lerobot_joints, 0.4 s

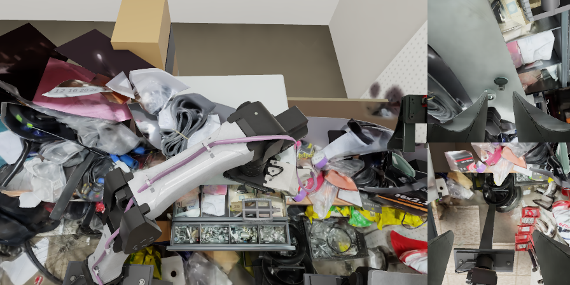R joints -10 85 111 -87 -6 -11, 273 -347 1467, 49 2 -87, 4 -100 -1, 87. L joints -56 122 125 -91 -1 51, 244 6 1332, 5 -3 -100, -96 29 -5, 26. Camera -8 46 1953, 47 2 -88, 5 -100 1
{"right_j1.pos": -10.2, "right_j2.pos": 84.7, "right_j3.pos": 110.6, "right_j4.pos": -87.4, "right_j5.pos": -6.3, "right_j6.pos": -10.7, "right_grip.pos": 100, "left_j1.pos": -56.1, "left_j2.pos": 121.6, "left_j3.pos": 125.3, "left_j4.pos": -91.0, "left_j5.pos": -1.1, "left_j6.pos": 51.1, "left_grip.pos": 30}

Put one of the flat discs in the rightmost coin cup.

{"right_j1.pos": -10.2, "right_j2.pos": 84.7, "right_j3.pos": 110.6, "right_j4.pos": -87.4, "right_j5.pos": -6.3, "right_j6.pos": -10.7, "right_grip.pos": 100, "left_j1.pos": -55.9, "left_j2.pos": 119.4, "left_j3.pos": 118.4, "left_j4.pos": -86.9, "left_j5.pos": -1.0, "left_j6.pos": 51.7, "left_grip.pos": 31}
